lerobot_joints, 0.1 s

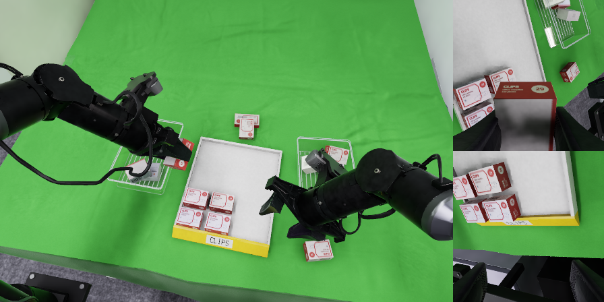R joints 23 85 -44 37 51 15, 207 -107 145, -4 52 -85, -29 -82 -49, 64. L joints -13 87 -58 -48 57 24, 280 91 215, 11 -66 -75, -31 -73 60, 37. Camera 12 -38 689, 51 8 -85, 15 -99 0
{"right_j1.pos": 23.1, "right_j2.pos": 85.0, "right_j3.pos": -44.5, "right_j4.pos": 36.7, "right_j5.pos": 50.7, "right_j6.pos": 14.9, "right_grip.pos": 64, "left_j1.pos": -13.2, "left_j2.pos": 86.9, "left_j3.pos": -57.7, "left_j4.pos": -47.8, "left_j5.pos": 56.6, "left_j6.pos": 24.5, "left_grip.pos": 37}

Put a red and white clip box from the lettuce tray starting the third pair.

{"right_j1.pos": 22.0, "right_j2.pos": 83.1, "right_j3.pos": -48.2, "right_j4.pos": 47.5, "right_j5.pos": 54.9, "right_j6.pos": 15.7, "right_grip.pos": 64, "left_j1.pos": -14.0, "left_j2.pos": 82.0, "left_j3.pos": -55.5, "left_j4.pos": -57.6, "left_j5.pos": 55.9, "left_j6.pos": 35.0, "left_grip.pos": 27}
